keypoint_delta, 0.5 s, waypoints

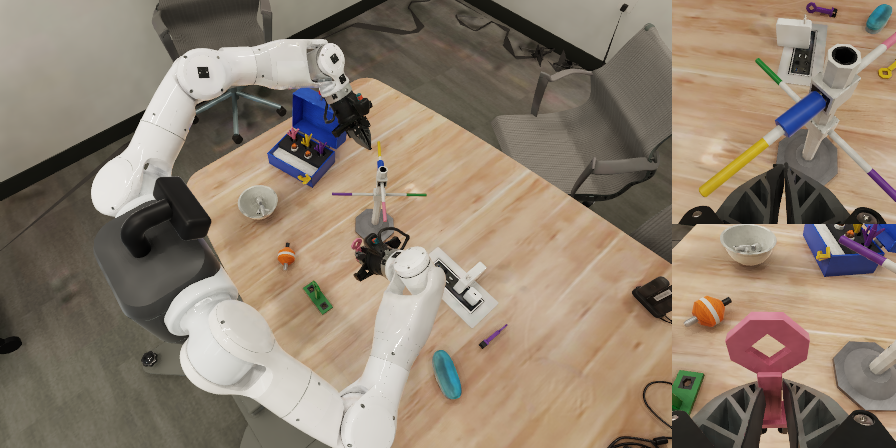R 62 958 480, -47 68 56, 72 -8 69, 12. L 85 857 766, 49 77 -42, -66 1 -75, 0. Camera 1146, 0 86 51, 100 0 0

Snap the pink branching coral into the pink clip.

R500500500508499508492500492 L458504517435532501512510527
